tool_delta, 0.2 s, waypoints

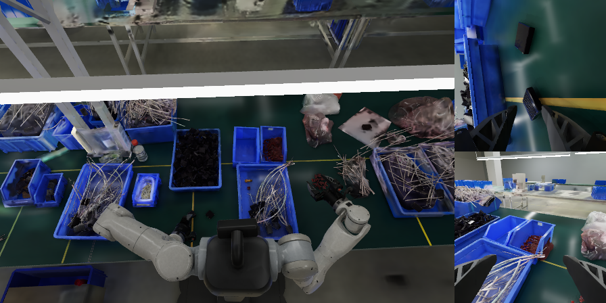R 415 1046 534, -41 28 87, 90 -1 43, 82. L -209 1290 438, 25 57 78, -17 82 -55, 31. Camera 1321, -1 83 56, 100 1 0

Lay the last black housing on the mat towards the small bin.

L498487480487500499501
